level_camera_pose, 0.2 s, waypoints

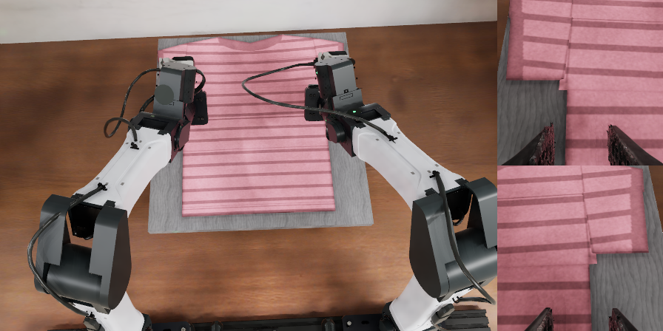R 151 771 464, -2 72 69, 100 0 3, 34. L -142 773 456, -3 72 69, 100 0 4, 33. Camera 911, -1 93 36, 100 1 0
R538693366498572569600500503034 L464693364497572569600500504033

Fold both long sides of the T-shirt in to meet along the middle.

R538697363498573569600500503034 L464697361498572569600500503034
